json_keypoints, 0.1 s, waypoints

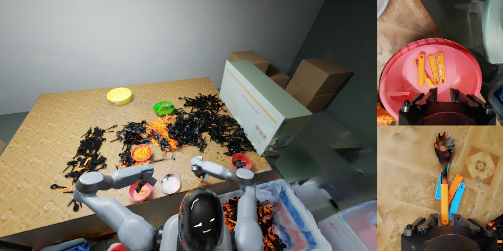R 528 -69 21, 11 -21 -97, -16 -97 19, 24. L 355 421 75, -9 34 -94, -94 28 19, 23. Camera -109 45 1310, 70 2 -71, 7 -100 3
{"right": {"points": [514.5, -43.7, 137.9, 531.6, -47.9, 17.2, 524.7, -90.7, 25.8]}, "left": {"points": [365.3, 380.4, 187.4, 334.6, 427.1, 79.0, 375.5, 415.1, 70.9]}}

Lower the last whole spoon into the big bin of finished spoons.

{"right": {"points": [514.0, -43.4, 143.6, 529.5, -59.2, 25.2, 526.3, -78.6, 29.0]}, "left": {"points": [365.0, 380.7, 225.6, 333.8, 427.7, 117.4, 375.7, 415.4, 109.1]}}
